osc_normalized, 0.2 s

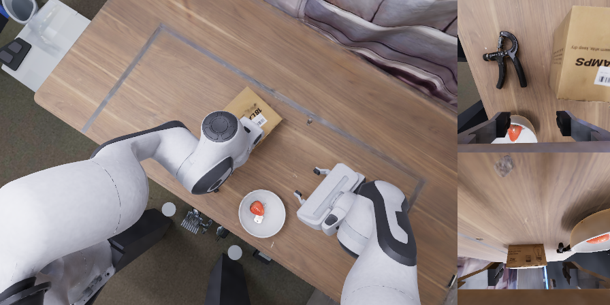R 542 -193 105, 12 82 -56, -98 18 5, 77. L 481 13 140, -4 -21 -98, 99 -16 -1, 57. Camera 395 -4 961, 12 6 -99, 53 -85 1

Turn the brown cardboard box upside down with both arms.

[0.057, 0.178, -0.059, 0.001, -0.005, -0.003, -1.00, 0.193, 0.277, 0.013, -0.135, 0.052, 0.010, -0.46]
